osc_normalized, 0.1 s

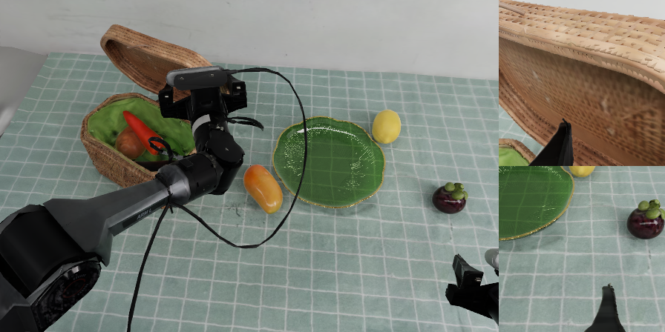R 218 -309 194, 82 2 -57, 2 -100 1, 56. L 506 147 239, 93 31 -18, 31 -95 -4, 99. Camera -14 3 739, 56 6 -82, 10 -99 0

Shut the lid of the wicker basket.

[0.000, 0.000, 0.000, 0.000, 0.000, 0.000, -0.14, -0.064, 0.053, -0.010, -0.089, -0.020, -0.010, -0.99]
